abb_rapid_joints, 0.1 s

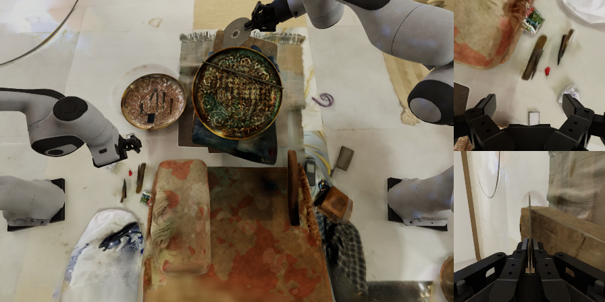R joints -25 38 -19 -78 78 129 -50, 579 -95 324, 0 83 -56, -1 -56 -83, 5. L joints 13 -17 -4 -157 -2 140 48, 140 350 183, 0 0 -100, -34 94 0, 85. Camera -154 -23 1017, 34 1 -94, 0 -100 -1
T_ROB_R: MoveAbsJ [-25.3,37.6,-19.1,-78.3,77.6,129.4,-49.5], vmax, fine, tool0;
T_ROB_R: g_MoveTo 5.3;
T_ROB_L: MoveAbsJ [12.6,-16.8,-3.8,-156.7,-1.6,139.7,47.8], vmax, fine, tool0;
T_ROB_L: g_MoveTo 84.7;

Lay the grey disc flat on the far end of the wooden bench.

T_ROB_R: MoveAbsJ [-25.1,37.7,-19.2,-78.3,77.2,129.7,-49.4], vmax, fine, tool0;
T_ROB_R: g_MoveTo 39.7;
T_ROB_L: g_MoveTo 84.9;
